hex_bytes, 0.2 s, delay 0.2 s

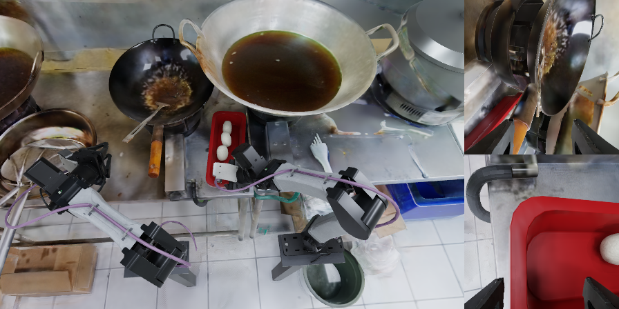R -17 882 406, -56 78 29, 8 -29 95, 52. L -371 698 405, 18 38 91, 5 -92 38, 37. Camera 991, 0 87 49, 100 0 0

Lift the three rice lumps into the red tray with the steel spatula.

78F8206178018057F86BA80A7FC8007F781880294D
